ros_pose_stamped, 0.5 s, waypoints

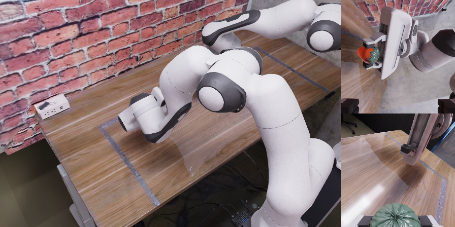R 629 87 147, -15 73 -66, 77 51 39, 42. L 561 202 201, 0 -100 0, -22 0 98, 78. Camera -137 799 1046, 54 -42 -73, -61 -79 0
right_pose: {position: {x: 0.6286, y: 0.0874, z: 0.1469}, orientation: {x: -0.364, y: -0.836, z: -0.337, w: 0.235}}
right_gripper: {position: 0.0416}
left_pose: {position: {x: 0.5614, y: 0.2019, z: 0.2005}, orientation: {x: 0.704, y: -0.079, z: 0.076, w: 0.702}}
left_gripper: {position: 0.0780}

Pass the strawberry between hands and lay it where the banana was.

right_pose: {position: {x: 0.5784, y: 0.1107, z: 0.1809}, orientation: {x: -0.391, y: -0.724, z: -0.466, w: 0.326}}
right_gripper: {position: 0.0118}
left_pose: {position: {x: 0.5611, y: 0.2029, z: 0.2001}, orientation: {x: 0.698, y: -0.111, z: 0.109, w: 0.699}}
